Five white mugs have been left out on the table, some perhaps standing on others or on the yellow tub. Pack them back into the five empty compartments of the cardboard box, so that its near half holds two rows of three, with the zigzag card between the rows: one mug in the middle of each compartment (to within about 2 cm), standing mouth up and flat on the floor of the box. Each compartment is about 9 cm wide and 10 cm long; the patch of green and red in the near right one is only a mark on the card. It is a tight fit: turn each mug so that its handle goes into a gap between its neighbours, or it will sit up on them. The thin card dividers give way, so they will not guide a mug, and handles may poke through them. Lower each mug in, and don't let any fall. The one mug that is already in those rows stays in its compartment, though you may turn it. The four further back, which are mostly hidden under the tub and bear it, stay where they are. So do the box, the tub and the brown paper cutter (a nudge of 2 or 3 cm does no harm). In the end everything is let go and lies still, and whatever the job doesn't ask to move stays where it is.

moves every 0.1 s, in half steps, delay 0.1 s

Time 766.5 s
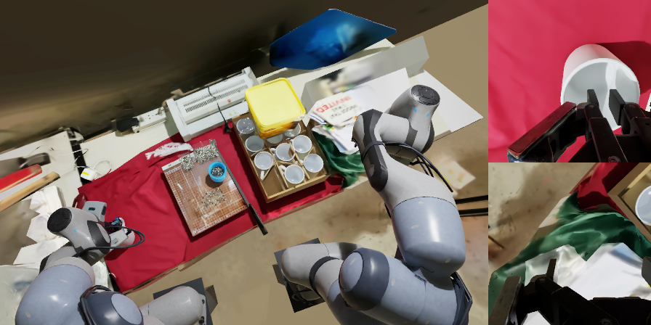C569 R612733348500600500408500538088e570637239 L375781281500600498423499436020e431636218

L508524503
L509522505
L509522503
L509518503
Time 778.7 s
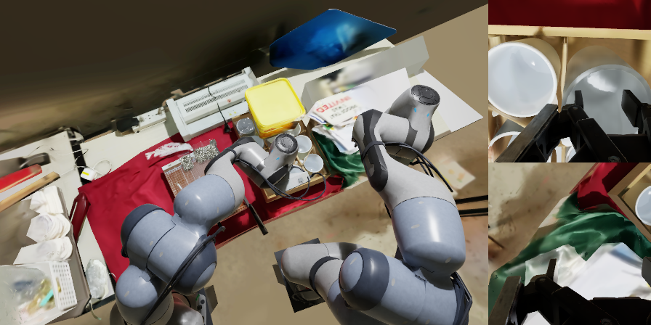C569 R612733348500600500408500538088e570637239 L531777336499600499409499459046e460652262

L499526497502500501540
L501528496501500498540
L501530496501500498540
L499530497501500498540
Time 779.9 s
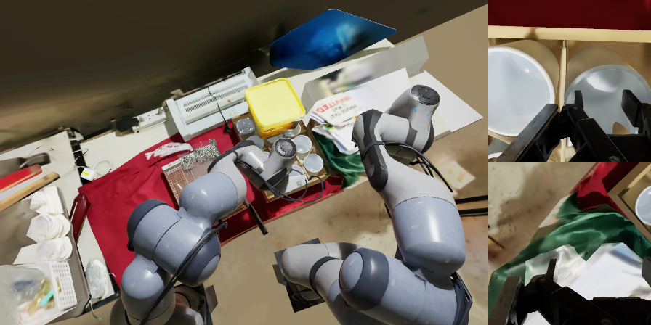C569 R612733348500600500408500538088e570637239 L531784336499600500409499459046e462655265

L497510497501500498473
L497510495501500498473
L497510495
L497510495
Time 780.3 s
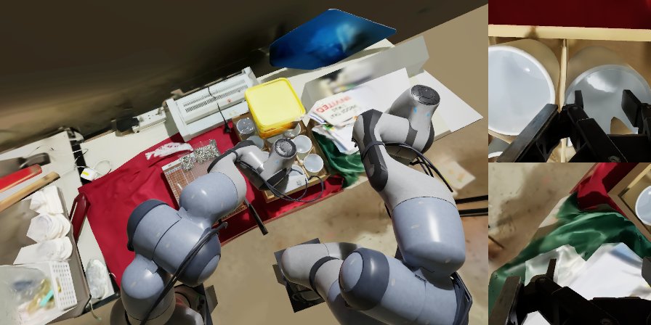C569 R612733348500600500408500538088e570637239 L531784336500600500409500459036e462655265

L496510494500500500484
L496508494
L495506496
L500500500
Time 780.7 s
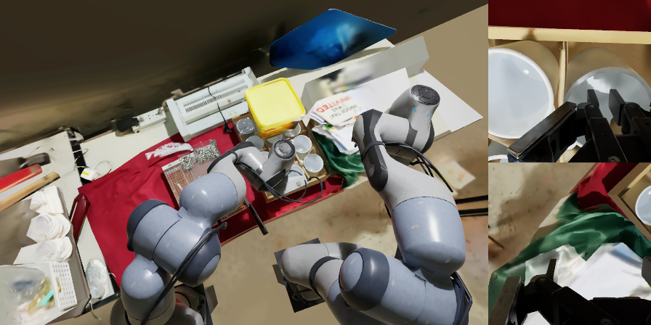C569 R612733348500600500408500538088e570637239 L531785336500600500409500459020e462655265

L500500500
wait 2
L500482500
L500464500
L502420501
L500380500
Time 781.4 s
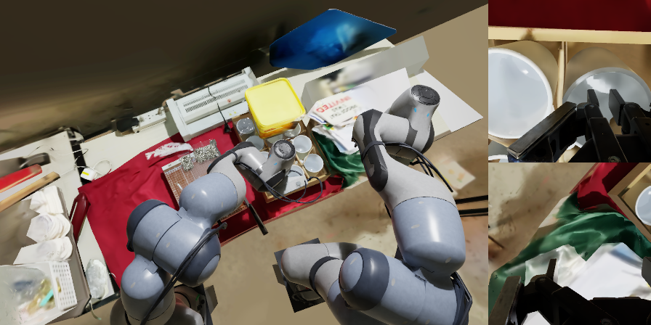C569 R612733348500600500408500538088e570637239 L531784336500600501409500459020e461653263

L500344500497500501540
L503322499496500501540
L505316504494502498540
L509320511492504497540
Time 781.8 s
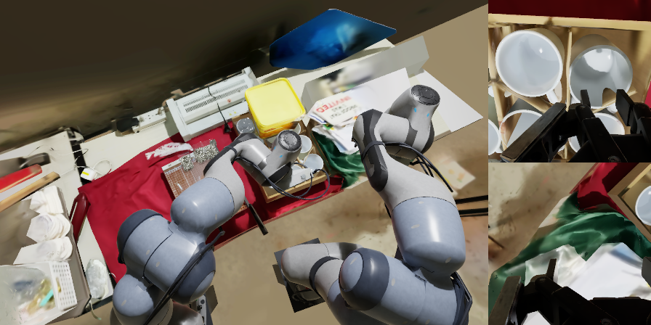C569 R612733348500600500408500538088e570637239 L531761339498600504410500457047e460648256

L517336527491506497540
L523352537489506496527
L527392539487506494514
L531424533487506494500
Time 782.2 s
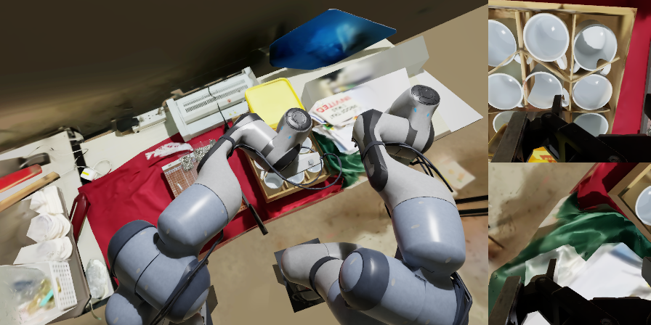C569 R612733348500600500408500538088e570637239 L532737345496600506410499457087e458646252

L530464518485506493500
L527490507485506493500
L524502497487508494500
L521504492487508494500
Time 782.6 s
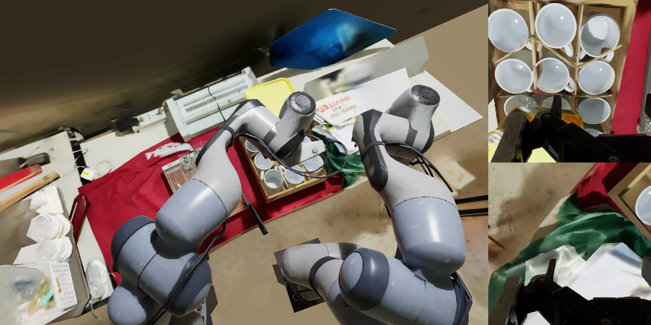C569 R612733348500600500408500538088e570637239 L533733349497600505410500456087e459647254

L518498489489508494500
L518494489489508494500
L516492490491506495500
L510496495492504497500
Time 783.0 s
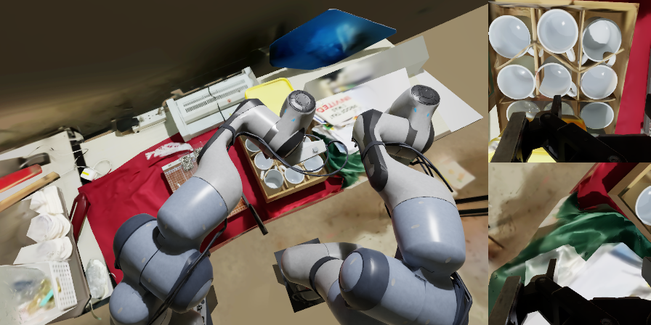C569 R612733348500600500408500538088e570637239 L535733347499600502409500458087e459648255

L505500497
hold
hold
hold
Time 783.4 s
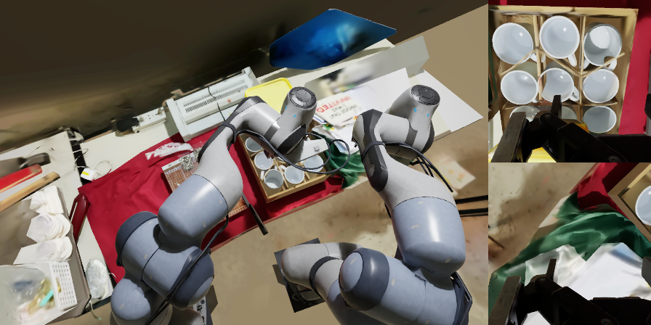C569 R612733348500600500408500538088e570637239 L536733347500600499409499459087e460648256

hold
hold
L498498499
L496498499
L496498499
L496498499
L496498499
L496498499
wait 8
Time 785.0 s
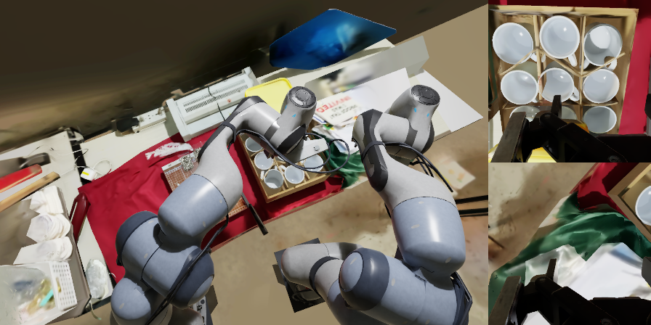C569 R612733348500600500408500538088e570637239 L535733347499600499409499459087e460648256

hold
hold
hold
hold
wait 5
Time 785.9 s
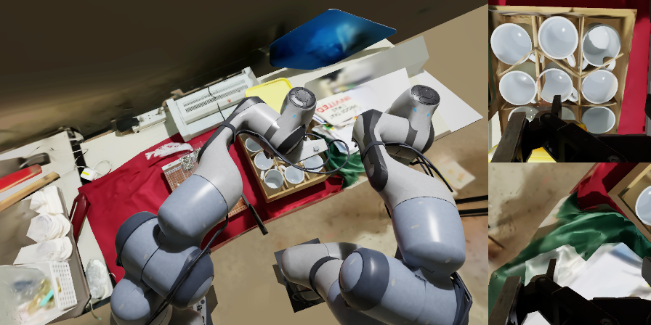C569 R612733348500600500408500538088e570637239 L535733347499600499409499459087e460648256

hold
hold
hold
hold
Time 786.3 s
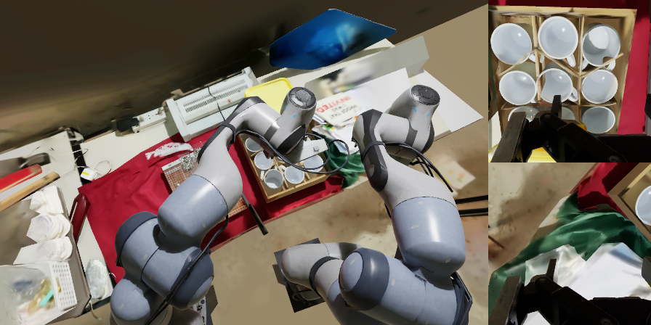C569 R612733348500600500408500538088e570637239 L535733347499600499409499459087e460648256

done
